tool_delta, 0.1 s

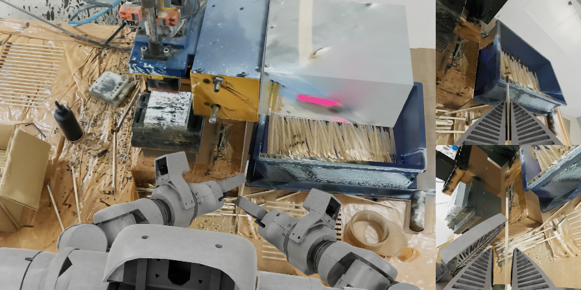R 57 968 532, -50 54 68, 65 75 -13, 28. L 45 977 603, 62 50 60, 71 -68 -16, 4. Camera 1147, 0 82 58, 100 0 0

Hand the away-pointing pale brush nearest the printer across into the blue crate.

R504500510500501499501 L500501500500500500497
